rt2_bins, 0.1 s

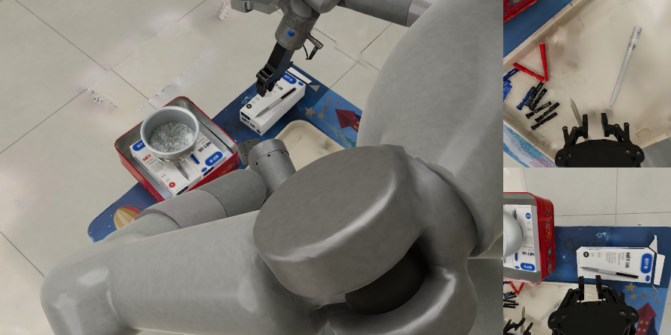R 429 -172 108, 17 25 -95, 5 -97 -24, 19. L 211 48 36, -1 0 -100, -45 -89 0, 22. Camera -33 368 1003, 34 -37 -86, -73 -68 0

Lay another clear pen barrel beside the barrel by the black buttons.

0 128 128 128 128 128 128 185 133 119 128 128 127 119 174
